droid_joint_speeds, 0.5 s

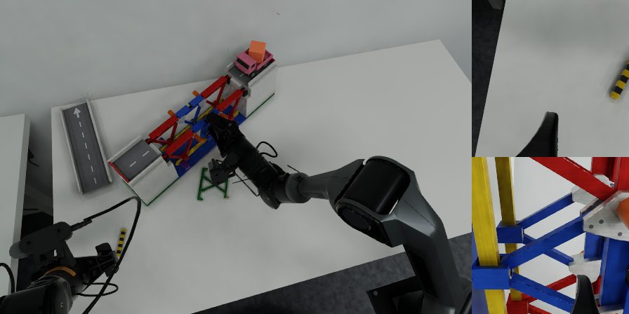R joints 37 133 -66 11 -64 -95, 483 7 107, 89 45 -1, 0 1 100, 43. L joints 0 64 -32 3 36 -12, 243 306 118, 41 6 -91, 16 -99 1, 81. Camera 98 54 740, 41 -11 -90, -26 -97 0

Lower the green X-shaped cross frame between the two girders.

[0.02, -0.11, 0.19, 0.02, -0.04, 0.01, 0.56, -0.52, 0.23, -0.07, 0.34, -0.12, -0.57, 0.18]
